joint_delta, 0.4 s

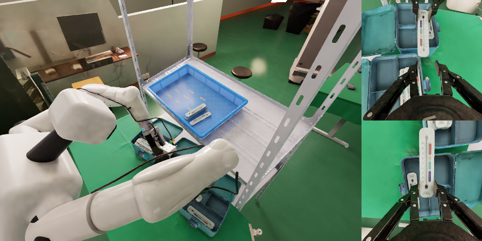R joints 150 -61 -152 38 -26 -84 -19, 441 -308 204, 2 17 -98, 99 17 5, 30. L joints -123 79 80 -69 71 66 -66, 414 -164 214, 1 -66 -75, -98 -16 12, 38. Camera 178 -517 1047, 44 54 -72, 77 -64 0

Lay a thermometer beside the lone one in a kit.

R427519496342466463345489 L556524503524469441337469
